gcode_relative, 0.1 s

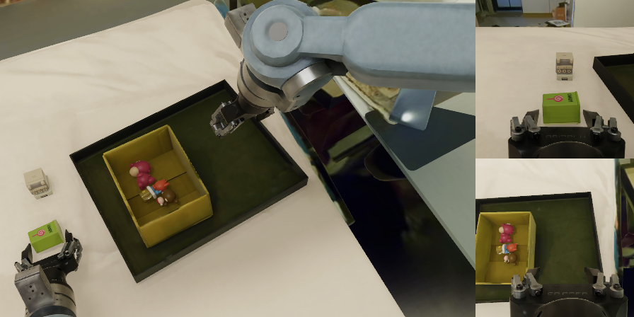R 629 -101 235, 35 3 -94, 9 -100 0, 70. L 682 279 20, 86 0 -50, 0 -100 0, 70. Camera 186 104 892, 49 -22 -84, -41 -91 0

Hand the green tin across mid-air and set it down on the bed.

T1 G91 G1 X0.0 Y0.0 Z0.0 A0.0 B0.0 C0.0 S69.5
T2 G91 G1 X-1.2 Y0.1 Z-1.0 A0.0 B0.0 C0.0 S70.1
